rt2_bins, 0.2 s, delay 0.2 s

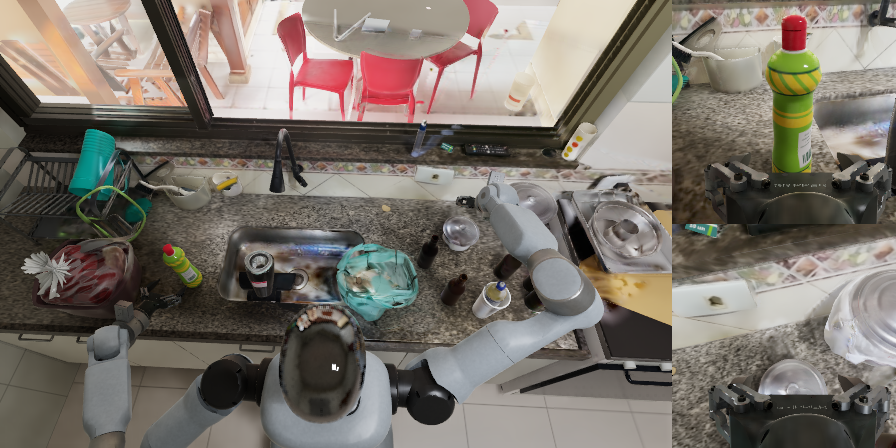R 633 -480 236, 51 -14 -85, -26 -97 0, 101. L 345 569 127, 85 -15 -50, -18 -98 0, 101. Camera -121 -31 1287, 53 3 -85, 5 -100 -1

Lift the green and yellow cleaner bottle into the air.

0 128 128 128 128 128 128 0 135 127 123 128 128 128 0
